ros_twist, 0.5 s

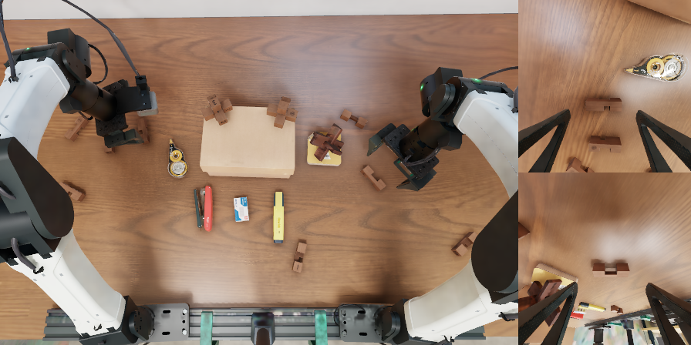R 317 -270 58, -17 21 -96, -79 -61 1, 91. L 429 294 57, 4 -25 -97, -97 -24 2, 90. Camera 145 4 705, 25 1 -97, 0 -100 -1

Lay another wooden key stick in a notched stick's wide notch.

right_twist: {linear: {x: 0.000, y: 0.000, z: 0.000}, angular: {x: 0.00, y: 0.00, z: 0.00}}
right_gripper: {position: 0.091}
left_twist: {linear: {x: 0.000, y: 0.001, z: -0.001}, angular: {x: 0.00, y: 0.00, z: 0.00}}
left_gripper: {position: 0.091}
